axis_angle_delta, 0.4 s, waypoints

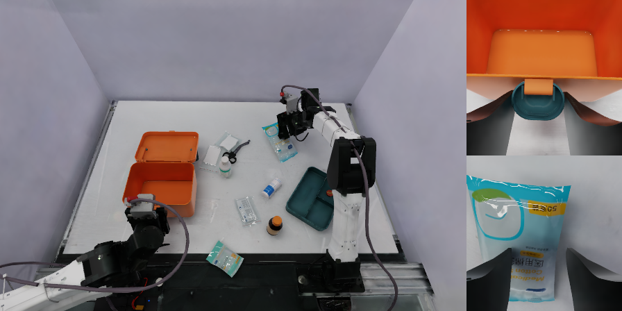R 548 -232 52, 51 37 -78, 50 -86 -8, 52. L 186 233 107, 94 0 -33, 1 -100 2, 49. Camera -96 9 839, 56 -2 -83, -2 -100 2

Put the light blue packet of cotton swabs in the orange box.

right position: 1.5 1.0 -2.0; rotation: 0.43 -0.55 0.71 26.0; gripper: 5.2
left position: 0.0 0.0 -0.2; rotation: 0.90 0.29 -0.33 1.7; gripper: 0.5
